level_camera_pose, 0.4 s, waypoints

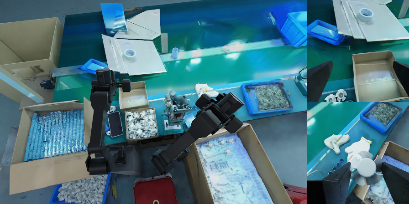R 289 617 275, 50 70 51, 71 1 -71, 39. L -215 678 466, -3 64 77, 100 2 3, 86. Camera 966, -1 89 46, 100 1 0
R572654319550570551571501429039 L446669367497564577600502503086

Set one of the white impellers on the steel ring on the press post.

R566642319550568553573500431034
